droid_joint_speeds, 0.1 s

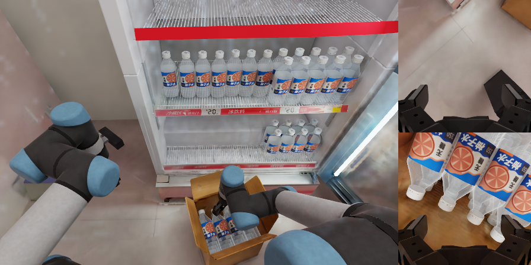R joints -171 -90 146 -150 -90 148, 312 -119 319, 7 1 -100, -66 75 -4, 85. L joints -205 -116 116 -89 -90 19, 330 298 590, -2 0 -100, -69 -73 1, 85. Camera -59 0 1216, 67 -3 -74, -7 -100 -2

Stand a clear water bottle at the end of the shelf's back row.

[0.13, 0.37, -0.06, -0.30, 0.00, 0.79, 0.00, 0.00, 0.00, 0.00, 0.00, 0.00, 0.00, 0.00]
